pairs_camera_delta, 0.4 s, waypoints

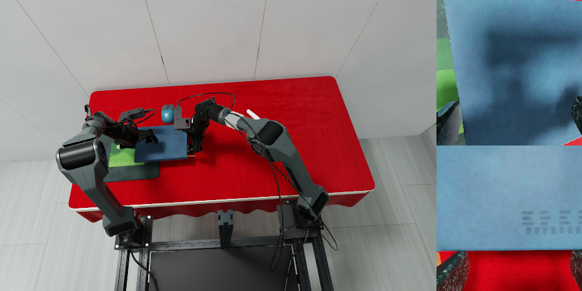R -114 -18 1054, -36 45 82, -6 -89 46, 90. L -298 -10 1037, 36 29 89, 93 -19 -31, 97. Camera 992, -2 -46 -89

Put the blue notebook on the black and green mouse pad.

R: position x=-72 y=+1 z=-25 rotation rx=+1.2 ry=-9.1 rz=+5.9 grip=+1 | L: position x=-23 y=+16 z=-13 rotation rx=-2.9 ry=+6.3 rz=+1.6 grip=-2
